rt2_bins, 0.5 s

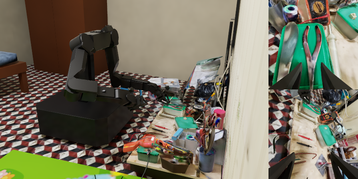R 524 -166 221, 40 77 -49, 82 -7 56, 69. L 607 230 97, 77 -6 -63, -8 -100 0, 35. Base. Camera 1014 -1577 878, -34 88 -34, 93 36 0

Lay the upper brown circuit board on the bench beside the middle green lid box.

0 128 128 128 128 128 128 77 112 177 181 124 143 132 63 128 128 128
